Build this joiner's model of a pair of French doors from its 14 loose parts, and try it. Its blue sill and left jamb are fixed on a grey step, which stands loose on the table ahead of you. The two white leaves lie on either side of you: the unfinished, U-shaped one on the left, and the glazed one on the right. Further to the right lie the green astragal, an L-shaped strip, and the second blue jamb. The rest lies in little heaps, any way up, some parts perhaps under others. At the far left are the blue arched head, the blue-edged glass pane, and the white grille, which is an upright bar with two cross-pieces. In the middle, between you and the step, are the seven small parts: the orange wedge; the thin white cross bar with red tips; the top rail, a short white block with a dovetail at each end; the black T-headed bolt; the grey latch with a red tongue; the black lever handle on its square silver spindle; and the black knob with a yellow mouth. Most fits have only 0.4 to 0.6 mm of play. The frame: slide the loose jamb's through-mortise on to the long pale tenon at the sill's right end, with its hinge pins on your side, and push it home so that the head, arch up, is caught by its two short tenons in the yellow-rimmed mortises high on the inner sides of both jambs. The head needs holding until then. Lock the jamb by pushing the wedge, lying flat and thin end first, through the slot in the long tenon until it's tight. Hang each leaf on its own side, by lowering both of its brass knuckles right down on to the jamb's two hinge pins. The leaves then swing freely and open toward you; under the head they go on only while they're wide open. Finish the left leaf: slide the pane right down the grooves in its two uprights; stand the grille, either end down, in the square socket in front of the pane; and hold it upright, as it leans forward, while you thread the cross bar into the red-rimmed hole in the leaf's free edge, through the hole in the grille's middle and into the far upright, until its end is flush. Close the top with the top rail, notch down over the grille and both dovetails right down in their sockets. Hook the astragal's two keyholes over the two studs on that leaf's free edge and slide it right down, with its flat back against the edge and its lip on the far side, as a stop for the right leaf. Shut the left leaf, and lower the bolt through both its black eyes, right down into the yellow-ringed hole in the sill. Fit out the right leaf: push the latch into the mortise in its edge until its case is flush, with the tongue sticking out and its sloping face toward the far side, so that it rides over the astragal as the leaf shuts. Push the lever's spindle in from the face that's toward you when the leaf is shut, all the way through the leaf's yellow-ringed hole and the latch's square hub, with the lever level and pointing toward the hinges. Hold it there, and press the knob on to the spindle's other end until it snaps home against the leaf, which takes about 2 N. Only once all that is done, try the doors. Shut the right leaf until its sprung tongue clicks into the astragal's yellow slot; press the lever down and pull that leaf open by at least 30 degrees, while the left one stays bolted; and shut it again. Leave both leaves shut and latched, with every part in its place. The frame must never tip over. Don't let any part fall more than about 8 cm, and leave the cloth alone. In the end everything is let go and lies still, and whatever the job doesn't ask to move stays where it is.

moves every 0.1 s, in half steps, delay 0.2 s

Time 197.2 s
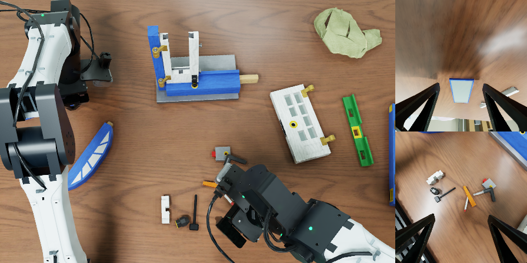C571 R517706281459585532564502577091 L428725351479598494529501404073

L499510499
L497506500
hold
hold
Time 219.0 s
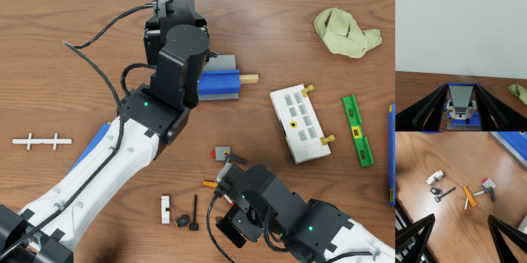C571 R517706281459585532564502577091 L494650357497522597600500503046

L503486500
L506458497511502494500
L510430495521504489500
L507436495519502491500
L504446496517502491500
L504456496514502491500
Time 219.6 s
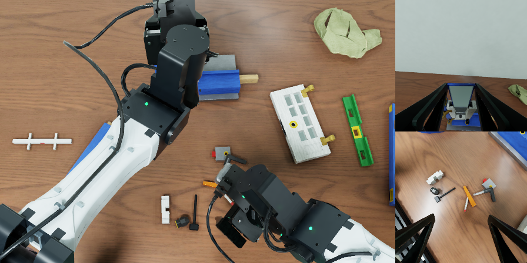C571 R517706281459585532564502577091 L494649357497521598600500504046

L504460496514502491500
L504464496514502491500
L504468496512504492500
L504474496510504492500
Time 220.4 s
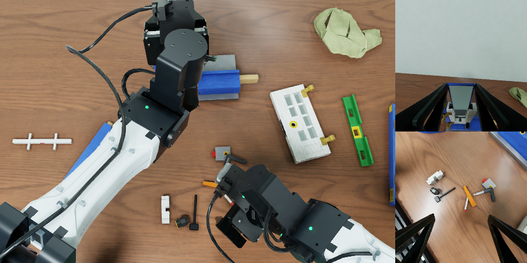C571 R517706281459585532564502577091 L493649357496517598600499504046

L506530497496502499500
L506536497493502502500
L506542497492502500500
L506548497490502502500
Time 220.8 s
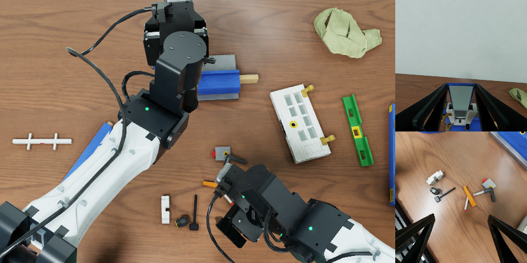C571 R517706281459585532564502577091 L493649357496516599600499504046

L506554497489502503500
L506560497487502502500
L503564497486502504500
L503566497486502504500
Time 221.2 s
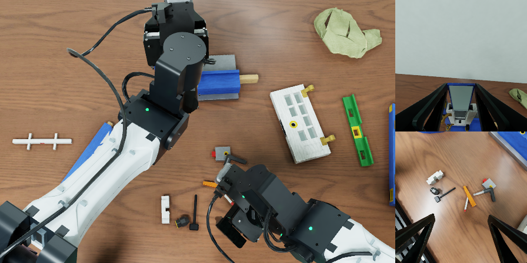C571 R517706281459585532564502577091 L493649357496515599600499504046

L504568496486502504500
L503568497485502505500
L503568497483502504500
L504568498483502504500
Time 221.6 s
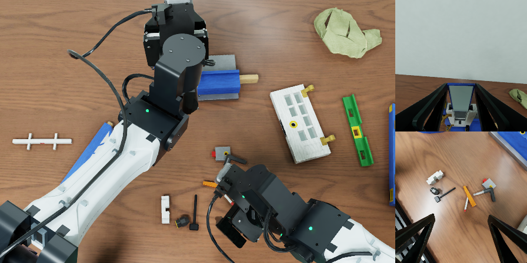C571 R517706281459585532564502577091 L493649357496514599600499504046

L504564498485502502500
L504564498485502502500
L504564498485502502500
L504566498485502502500
L504566498485502502500
L511524494494504497500
L518484489505506491500
L519466488509506490500
L518448486512506489500
L519444485514506488500
L518440484514506488500
L516436485516504488500
L516430485516506488500
L514444488514504491500
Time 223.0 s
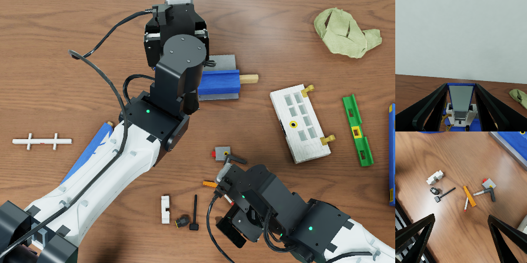C571 R517706281459585532564502577091 L493649357496514599600499504046

L511458491511504494500
L510468492508502497500
L507478493506502497500
L505484494
L505490494503500500500
L504496496
L503500497501500501500
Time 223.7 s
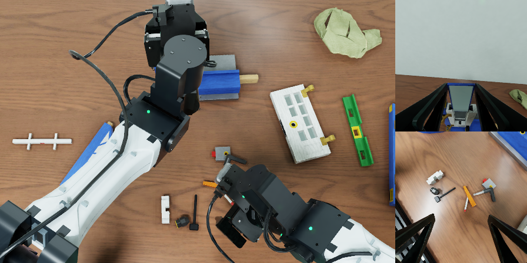C571 R517706281459585532564502577091 L493649357496513599600499504046

L501506499500500503500
L501508499
L501504499
L503498497
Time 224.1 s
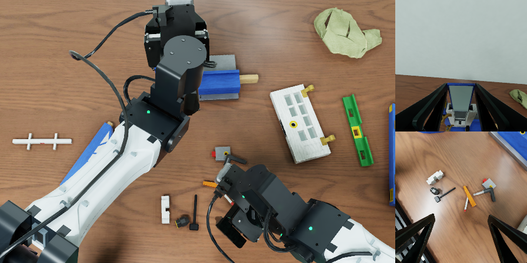C571 R517706281459585532564502577091 L493649356496513599600499504046

L503496497
L501494499
L501494499
L501494499
L501494499
L501494499
L501494499
L501496499
L501496499
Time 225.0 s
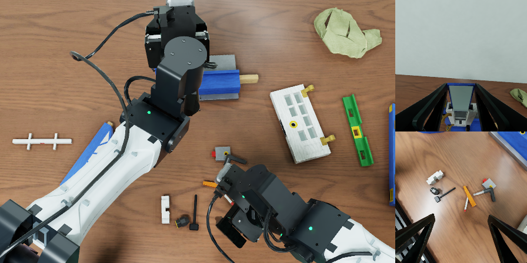C571 R517706281459585532564502577091 L494650356496514599600500504046

L499496499
L499496499
L499496499
L499496499
L499496499
L499496499
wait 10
L503522500496502502500
L506542500492502503500
L506556500489504506500
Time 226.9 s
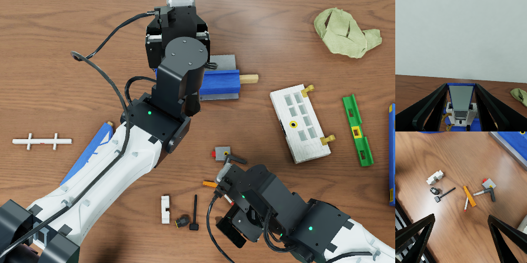C571 R517706281459585532564502577091 L494650356496513599600500504046

L508566500486504506500
L508566500485504508500
L507560504486504506500
L506558505489504506500
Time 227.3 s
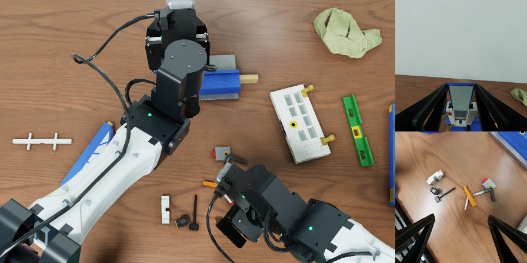C571 R517706281459585532564502577091 L494651356496513599600500504046

L503548506490502505500
L502538507492502503500
L500528506496502502500
L500520506497502500500
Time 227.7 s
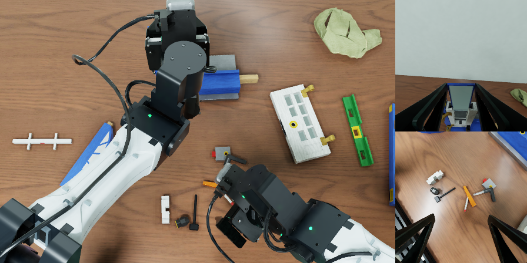C571 R517706281459585532564502577091 L494651356496512599600500504046

L502522504
L502524504
L502526504
L502524504
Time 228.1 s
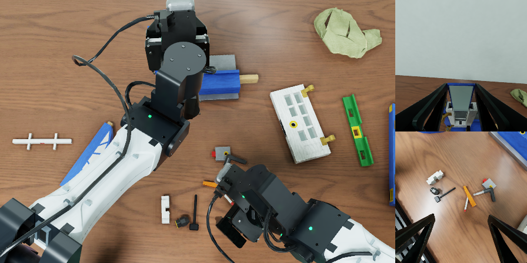C571 R517706281459585532564502577091 L494651356496512599600500504046

L502524504
L503524506
L503524506
L504524504
L504524504
L504524504
L504522504
L504522504
L503498503500500500500
L503474503504500496500
L503480500503500497500
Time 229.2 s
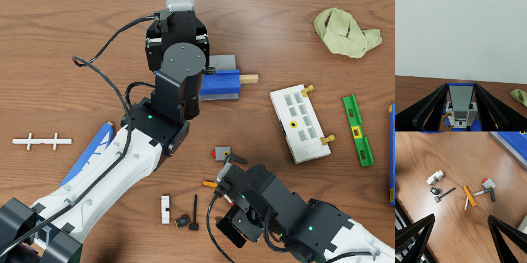C571 R517706281459585532564502577091 L494651356496511599600500504046

L503484500501500499500
L503490500500500500500
L504496501497500500500
L504500501
L504496501
L504492501
L504484498
L501472499
L500470497
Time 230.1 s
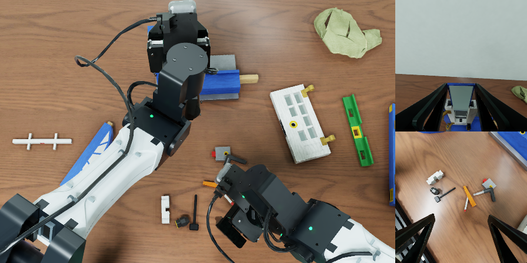C571 R517706281459585532564502577091 L494654356496514599600501504046

L500470497
L501470499
L499470499
L499472499
L499472499507500498500
L497472500507498498500
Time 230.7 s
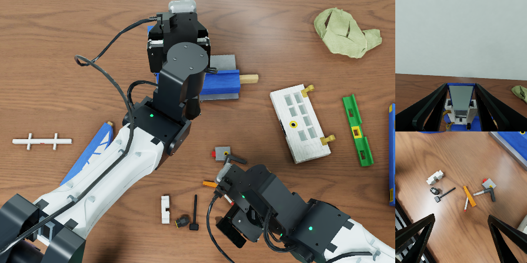C571 R517706281459585532564502577091 L494654356496515599600501504046

L497474500507498498500
L497474500507498498500
L497474500
L497476500
L499478499
L499484499
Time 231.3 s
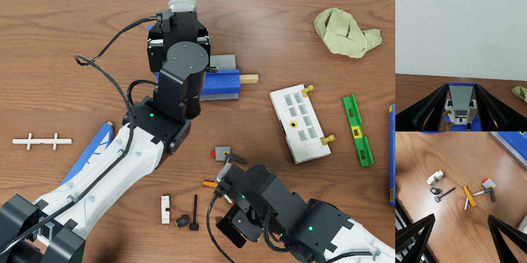C571 R517706281459585532564502577091 L494653356496514599600501504046

L499486499
L499488499
L499488499
L499490499
L499490499
L499490499
L499492499
L500494500
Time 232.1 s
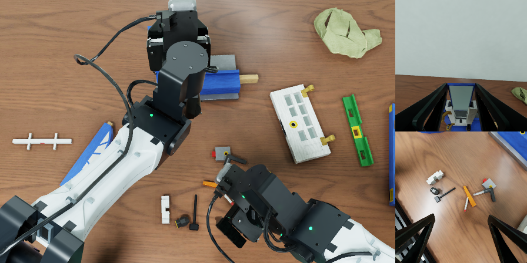C571 R517706281459585532564502577091 L494652356496513599600501504046

L499496501
L499496501
hold
L501528499493502502500
L503556497486502506500
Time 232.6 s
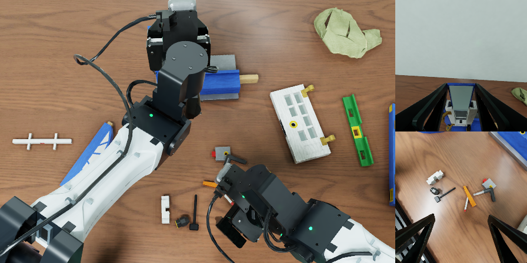C571 R517706281459585532564502577091 L494651356495513599600501504046

L506580497481504509500
L506596497476504511500
L506600497476504511500
L504594498479504508500
L504590498481502507500
L503578500485502505500
L503564500489502503500
L501552501493500502500
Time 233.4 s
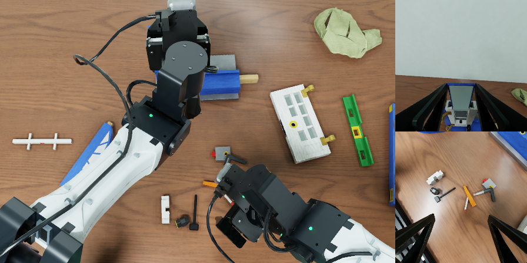C571 R517706281459585532564502577091 L494651356495512599600501505046

L500538503496500499500
L500544503494500500500
L504554501490504502500
L506558500489504503500
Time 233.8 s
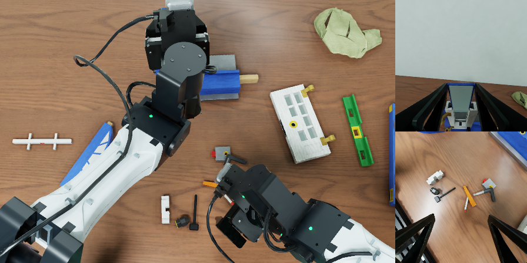C571 R517706281459585532564502577091 L493649356494509599600499506046

L508562500486504504500
L508564500486504504500
L507566501485504505500
L506566500485504505500
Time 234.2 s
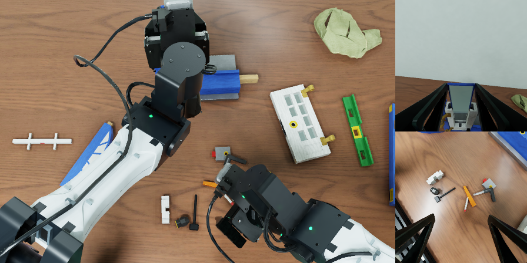C571 R517706281459585532564502577091 L493648356493507600600498507046

L506564500485504505500
L508564500486504504500
L508562500486504504500
L506560500486504504500
L504560501485504505500
R508514521500498503500 L503530500493502502500
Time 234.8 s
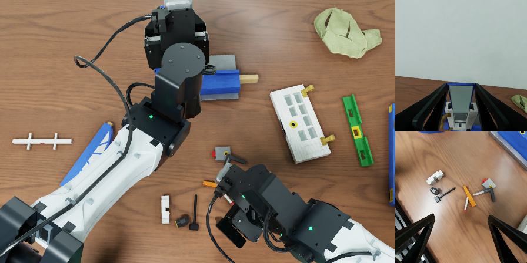C571 R517706281459585532564502577091 L493648356493507600600498507046

R516528539502498507500 L501500499500500500500
R511530559506490514500
R504530558508482518500
R497520533505480513500
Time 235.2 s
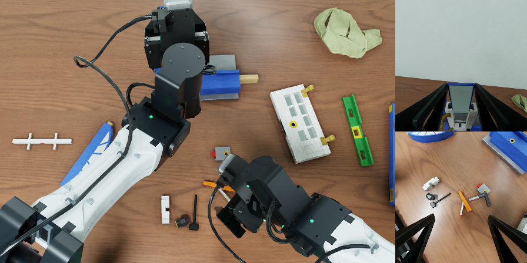C571 R517706287455582536566503575091 L493648356493507600600498507046

R490510529508478512500
R482496541513480515500
R483490555518482516500
R483492563521480516500
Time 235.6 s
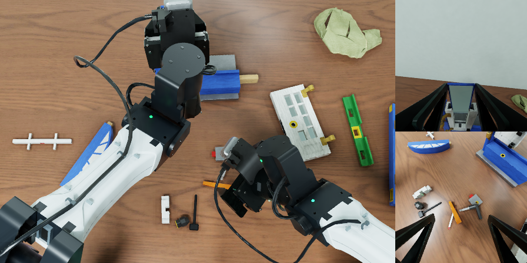C571 R516707297446574539561503579091 L493648356493507600600498507046

R481488575526480519500
R482488562521482516500
R482488562523480513500
R481486572529478516500
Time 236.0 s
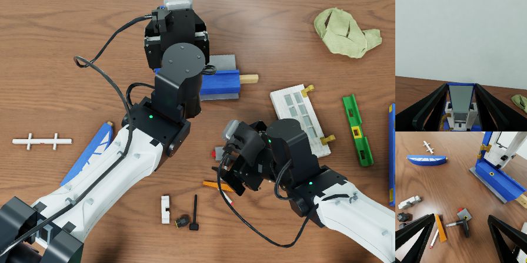C571 R515707309437564545556498583091 L493648356493507600600498507046

R485488562525482512500
R486494557523482510500
R483490566530482511500
R485490576533484511500
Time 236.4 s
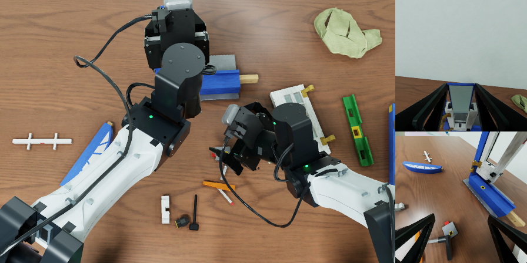C571 R513706319430553548551491586091 L493648356493507600600498507046

R489496568531484507500
R489498560530484506500
R490496559530486506500
R490498553529486504500
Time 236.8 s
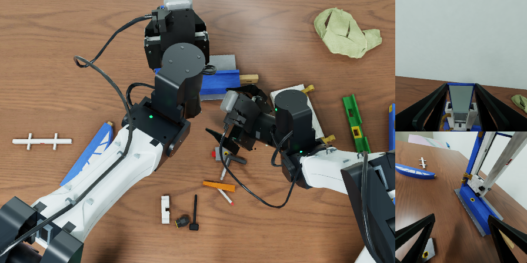C571 R511705331424539551546478586091 L493648356493507600600498507046

R492502547528486501500
R496502531518490501500
R498506526520490499500
R500502527521492500500
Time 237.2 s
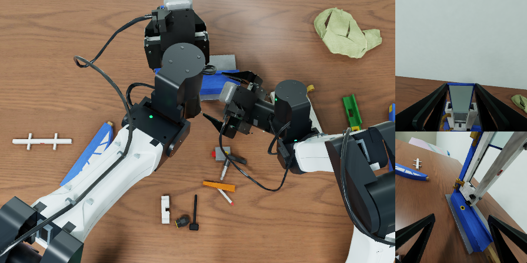C571 R509705339420529552542466584091 L493648356493507600600498507046

R501506525518492501500
R504510522516494501500
R502508521517494499500
R504508522517494499500
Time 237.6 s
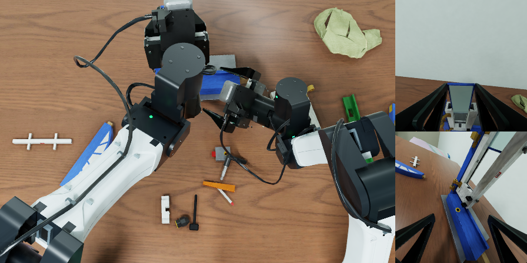C571 R509706343418523552540458581091 L493648356493507600600498507046

R502506518513494501500
R505506518511494499500
R505506518511496499500
R505506515510496501500
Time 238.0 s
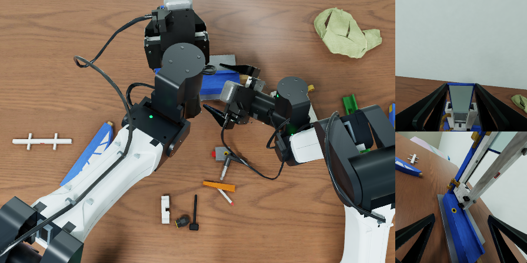C571 R509706345417519552538451579091 L493648356493507600600498507046

R503506511506498500500
R503506508
R503504508
R503504508
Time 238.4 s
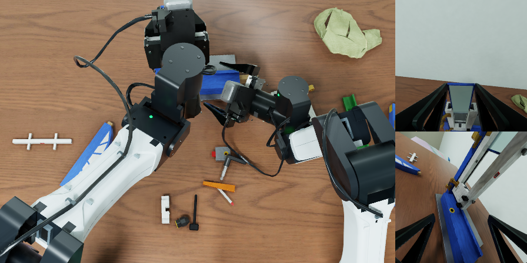C571 R509707346416517552537448577091 L493648356493507600600498507046

R505504507
R503504506
R503504503
hold
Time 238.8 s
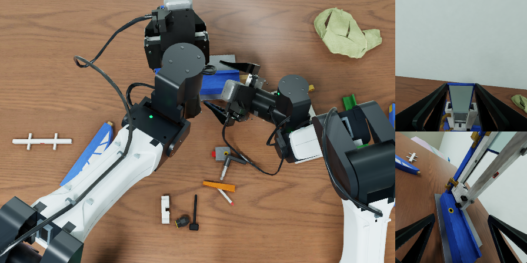C571 R509707347416517552537448577091 L493648356493507600600498507046

hold
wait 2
L499500501499502501490
L496500502
L499498501497506503490
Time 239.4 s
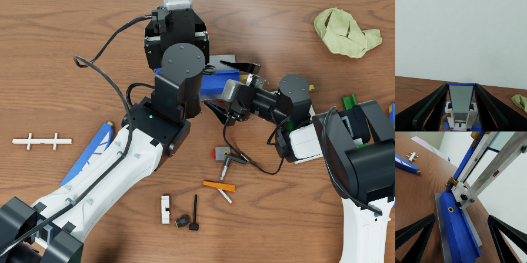C571 R510707347416517551537448577091 L493648356494507600600498507046

L503484500501508501490
L503478500501508501490
L503478500501508501490
L503478500503506500490
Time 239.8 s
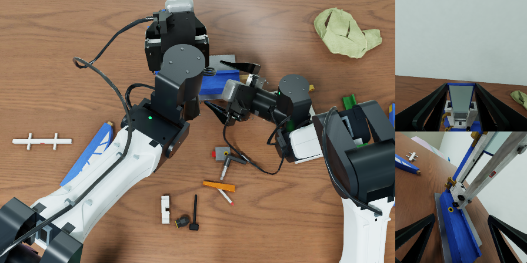C571 R510707347416517551537448577091 L493650356496510599600499504046

L501478501504504501490
L500478503506504500490
L500478503506504500490
L500478503
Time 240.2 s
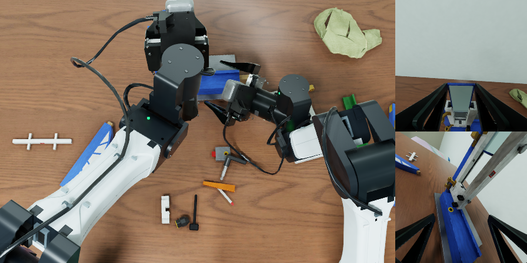C571 R510707347416517551537448577091 L494650355497511599600500503046

L499478501
L499480501
L496480502
L496480502
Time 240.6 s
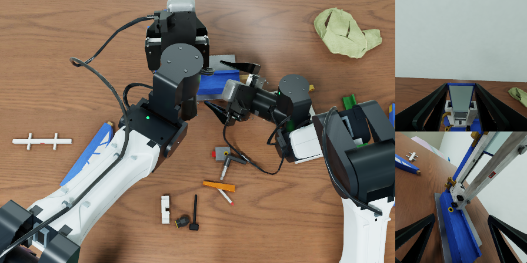C571 R510707347416517551537448577091 L494650356499511599600500501046

L497480500
L499482499
L500486500
L499492501
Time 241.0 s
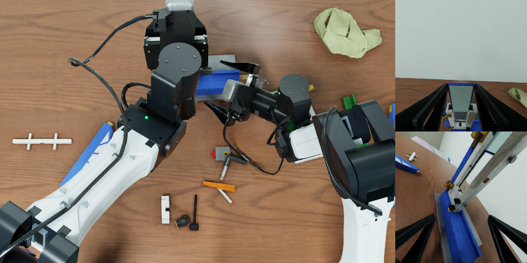C571 R510707347416517551537448577091 L494649356500510599600500501046

L500494503
L501494501
L501494501
L501494501
L501494501
L501494501
L501494501
L501494501
L501494501
L501494501
L501496501
L501496501
L501496501
L501496501
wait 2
L501506501497500500506
L501514501
L501522501496500502500
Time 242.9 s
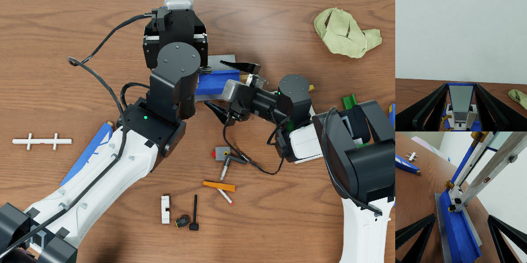C571 R510707347416517551537448577091 L494648356499509600600499501046

L501534501492500503500
L501538501492500503500
L501538501492500503500
L503536500493500502500
L503534500493500502500
L501532501493500502500
L501534501493500502500
L501536501493500502500
L501536501493500502500
L500536500493500502500
L501536501493500502500
